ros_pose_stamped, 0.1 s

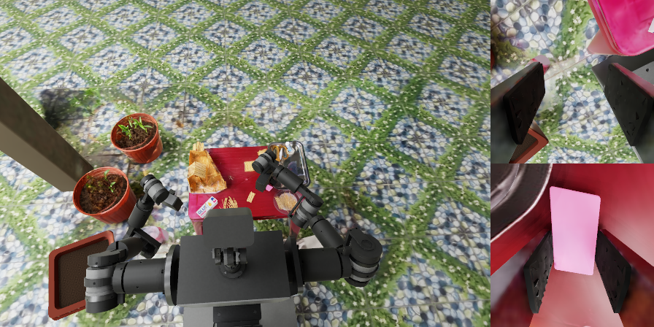R 477 -173 15, 0 0 -100, -82 57 0, 30. L 357 300 102, 7 -4 -100, -50 -86 0, 44. Camera -115 -25 1266, 51 -3 -86, -6 -100 0
right_pose: {position: {x: 0.4766, y: -0.1729, z: 0.0150}, orientation: {x: -0.463, y: 0.886, z: 0.000, w: 0.000}}
right_gripper: {position: 0.0300}
left_pose: {position: {x: 0.3575, y: 0.3001, z: 0.1017}, orientation: {x: 0.965, y: -0.260, z: 0.038, w: 0.009}}
left_gripper: {position: 0.0437}

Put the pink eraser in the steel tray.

right_pose: {position: {x: 0.4757, y: -0.1713, z: 0.0221}, orientation: {x: -0.463, y: 0.886, z: 0.000, w: 0.000}}
right_gripper: {position: 0.0273}
